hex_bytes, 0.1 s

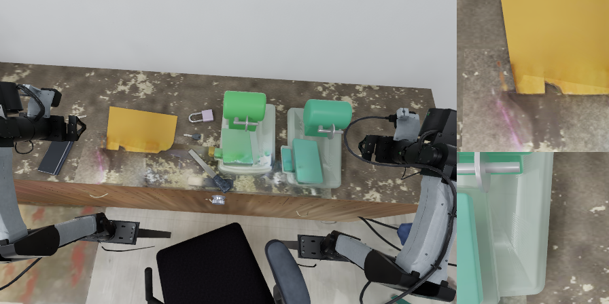R 424 636 244, 2 88 47, 100 1 -8, 98. L -471 633 308, 2 87 48, 100 1 -7, 98. Camera 950, 0 94 34, 100 0 0

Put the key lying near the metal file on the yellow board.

7FC8227FD7F57FF7F90007FF84783E7DE80183C697
